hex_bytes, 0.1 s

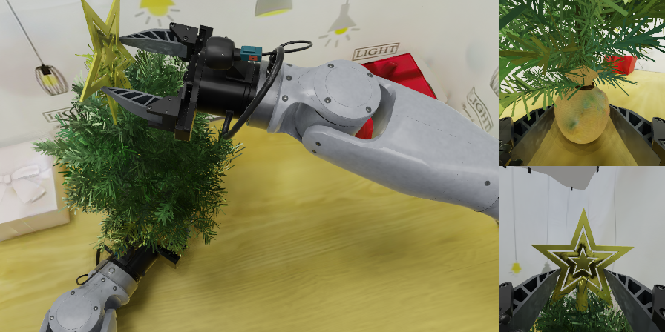R -144 401 328, -98 -17 14, 15 -2 99, 64. L -142 811 319, 49 17 85, 86 0 -50, 73. Camera 843, 0 89 45, 100 0 0

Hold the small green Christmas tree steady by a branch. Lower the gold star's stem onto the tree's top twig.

7DE8007FD8008008005F9800800800800800800337
